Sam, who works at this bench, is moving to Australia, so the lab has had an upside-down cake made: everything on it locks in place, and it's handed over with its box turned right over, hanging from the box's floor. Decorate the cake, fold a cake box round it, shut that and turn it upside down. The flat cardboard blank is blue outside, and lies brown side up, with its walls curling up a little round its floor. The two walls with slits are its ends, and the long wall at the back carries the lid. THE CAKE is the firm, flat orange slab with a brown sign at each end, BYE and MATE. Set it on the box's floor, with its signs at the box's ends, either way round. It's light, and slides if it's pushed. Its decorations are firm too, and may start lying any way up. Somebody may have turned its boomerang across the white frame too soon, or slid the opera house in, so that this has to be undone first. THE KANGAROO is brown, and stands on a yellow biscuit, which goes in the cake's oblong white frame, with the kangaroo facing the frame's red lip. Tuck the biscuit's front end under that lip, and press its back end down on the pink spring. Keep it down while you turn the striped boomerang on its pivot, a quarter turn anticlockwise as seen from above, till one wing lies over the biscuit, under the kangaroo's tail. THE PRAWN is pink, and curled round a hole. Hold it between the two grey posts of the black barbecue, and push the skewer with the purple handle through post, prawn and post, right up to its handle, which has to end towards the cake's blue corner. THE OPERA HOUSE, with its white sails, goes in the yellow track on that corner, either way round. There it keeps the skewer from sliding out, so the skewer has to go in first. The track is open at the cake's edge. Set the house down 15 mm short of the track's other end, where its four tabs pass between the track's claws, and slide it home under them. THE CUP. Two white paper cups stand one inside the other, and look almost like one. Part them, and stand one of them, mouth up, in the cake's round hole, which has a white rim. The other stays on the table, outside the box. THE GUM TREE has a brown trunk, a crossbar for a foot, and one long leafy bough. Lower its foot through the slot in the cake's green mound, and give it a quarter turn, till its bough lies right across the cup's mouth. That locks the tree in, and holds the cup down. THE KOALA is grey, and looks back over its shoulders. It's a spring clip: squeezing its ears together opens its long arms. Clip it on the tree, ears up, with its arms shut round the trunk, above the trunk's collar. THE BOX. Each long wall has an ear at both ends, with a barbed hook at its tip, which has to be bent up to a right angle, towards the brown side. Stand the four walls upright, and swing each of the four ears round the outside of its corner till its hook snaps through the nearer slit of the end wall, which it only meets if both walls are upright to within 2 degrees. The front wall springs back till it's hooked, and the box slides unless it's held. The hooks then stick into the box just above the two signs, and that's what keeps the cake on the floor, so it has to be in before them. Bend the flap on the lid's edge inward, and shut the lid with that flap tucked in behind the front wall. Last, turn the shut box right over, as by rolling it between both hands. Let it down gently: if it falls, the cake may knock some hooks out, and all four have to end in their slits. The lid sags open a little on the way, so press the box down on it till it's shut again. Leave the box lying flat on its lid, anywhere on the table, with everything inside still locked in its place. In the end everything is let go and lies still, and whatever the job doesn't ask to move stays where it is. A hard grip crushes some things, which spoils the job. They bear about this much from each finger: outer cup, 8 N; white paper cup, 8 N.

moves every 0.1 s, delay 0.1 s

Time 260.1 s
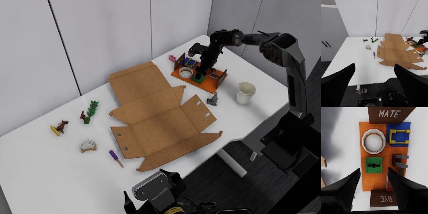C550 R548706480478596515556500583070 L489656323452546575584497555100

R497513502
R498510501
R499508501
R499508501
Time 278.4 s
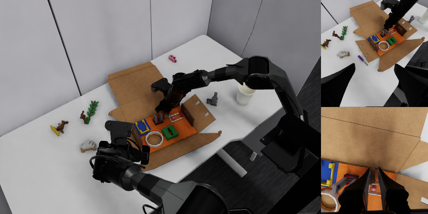C550 R506712431478594527579501562020 L475677360508577564599500487100

R506476494
R508466491
R509459490
R506470492
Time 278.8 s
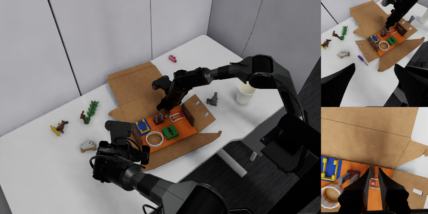C550 R508706429479594528579499561020 L475677360508577564599500487100

R502482495
R500492496
R499495497
R498495497
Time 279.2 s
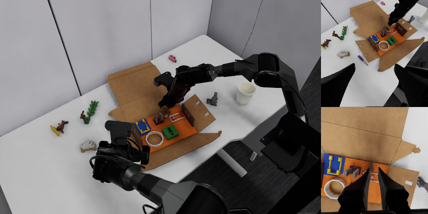C550 R510701428480594528579498561020 L475677360508577564599500487100

R498495497
R499495497
R499496498
R499498499
hold
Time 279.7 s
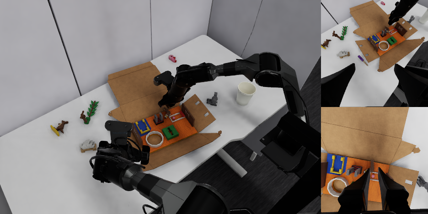C550 R509700428479594528579500561020 L475677360508577564599500487100

hold
hold
L487504506499496499460
L474508513498491499460
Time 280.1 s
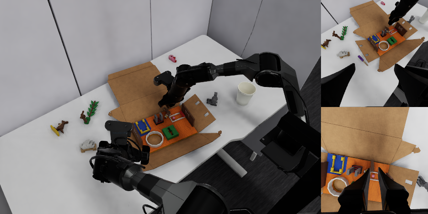C550 R509700428479594528579500561020 L475677361508577564599500487093

L465511517497487499460
L461511519497485499460
L460512519497485498461
L461512518496486499477
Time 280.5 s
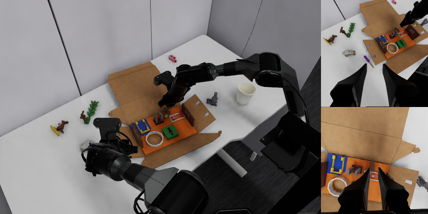C550 R509700428479594528579500561020 L464680366502578562600497500031

L461512518496486499493
L461512518496486499500
L461512517496486499500
L461512517496486500500
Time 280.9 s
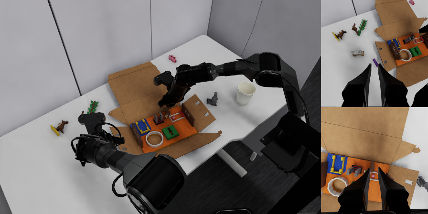C550 R509700428479594528579500561020 L452685373495581558599495516016

L461512518496486500500
L461511517496486500500
L461511517496486499500
L460511518496486499500
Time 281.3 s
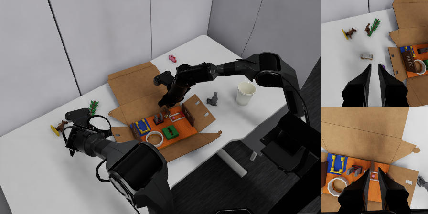C550 R509700428479594528579500561020 L439689379487584553595495531016

L461511517497486500500
L461510517497486500500
L460510518496486500500
L461509518496486500500
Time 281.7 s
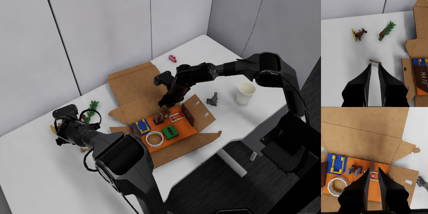C550 R509700428479594528579500561020 L427694385481586548589494546016

L462510517496486499500
L464511516496487498500
L466510514496487498500
L477506508497491499500
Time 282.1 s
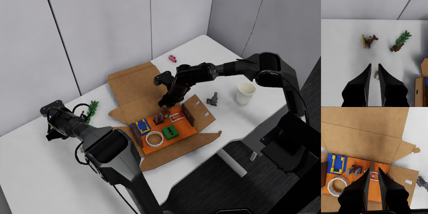C550 R509700428479594528579500561020 L414698392475588541580495559016

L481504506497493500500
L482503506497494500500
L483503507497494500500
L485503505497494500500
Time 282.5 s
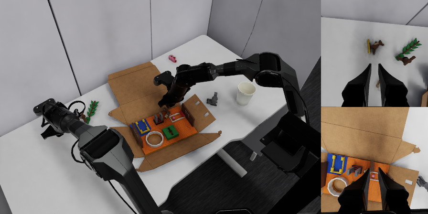C550 R509700428479594528579500561020 L407700395473589537575495566016

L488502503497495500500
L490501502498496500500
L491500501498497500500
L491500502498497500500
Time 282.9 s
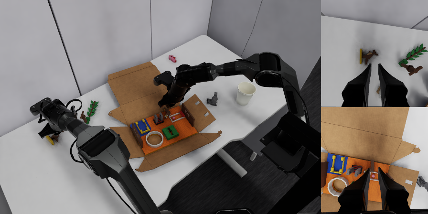C550 R509700428479594528579500561020 L404702397472590534571496570016

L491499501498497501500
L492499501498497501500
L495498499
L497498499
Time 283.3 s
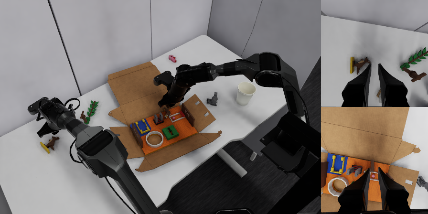C550 R509700428479594528579500561020 L401703398471590532569496572016

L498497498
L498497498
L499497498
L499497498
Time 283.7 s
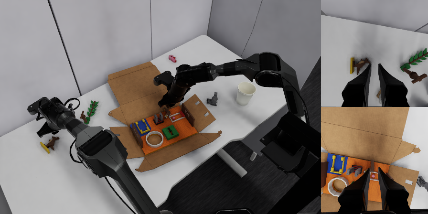C550 R509700428479594528579500561020 L401703398471590532569496573016

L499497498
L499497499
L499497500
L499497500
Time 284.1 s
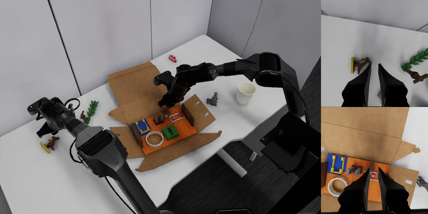C550 R509700428479594528579500561020 L401703397471591530569498573016

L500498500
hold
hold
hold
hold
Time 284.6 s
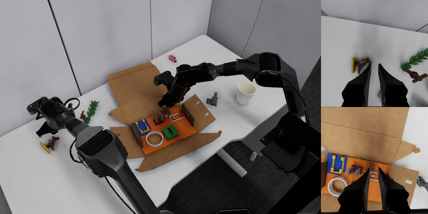C550 R509700428479594528579500561020 L401702398470590531569498573016

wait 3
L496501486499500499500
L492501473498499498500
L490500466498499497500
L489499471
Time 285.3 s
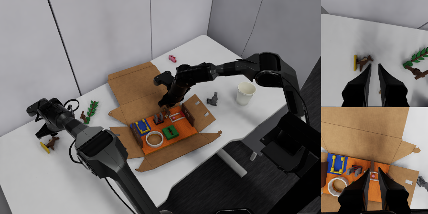C550 R509700428479594528579500561020 L400702394471591529569499573016

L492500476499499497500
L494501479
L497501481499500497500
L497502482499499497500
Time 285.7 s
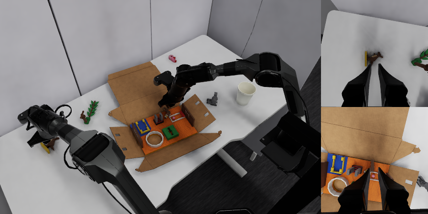C550 R509700428479594528579500561020 L397702386472592528568499573016

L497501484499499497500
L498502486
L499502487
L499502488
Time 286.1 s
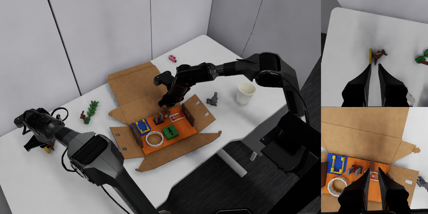C550 R509700428479594528579500561020 L396702382473593526568499574016

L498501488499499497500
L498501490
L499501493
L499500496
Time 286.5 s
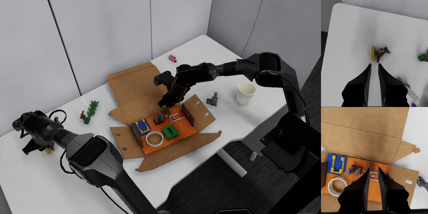C550 R509700428479594528579500561020 L396702379474593525567499574016

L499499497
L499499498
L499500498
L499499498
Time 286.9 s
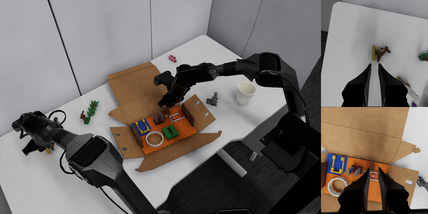C550 R509700428479594528579500561020 L396702378475594525567498574016

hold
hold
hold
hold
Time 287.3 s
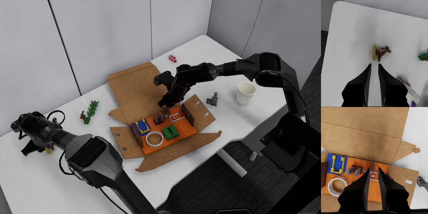C550 R509700428479594528579500561020 L396702378475594525567498574016

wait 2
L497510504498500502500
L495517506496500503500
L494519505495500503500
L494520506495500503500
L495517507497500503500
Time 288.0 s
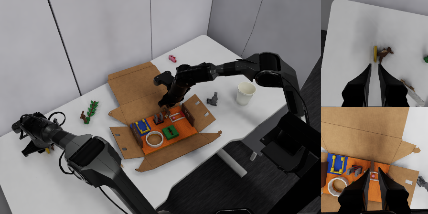C550 R509700428479594528579500561020 L394706378474594522567500575016

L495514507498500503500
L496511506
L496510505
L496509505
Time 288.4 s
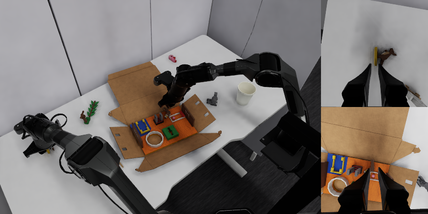C550 R509700428479594528579500561020 L393709379473594520566503575016

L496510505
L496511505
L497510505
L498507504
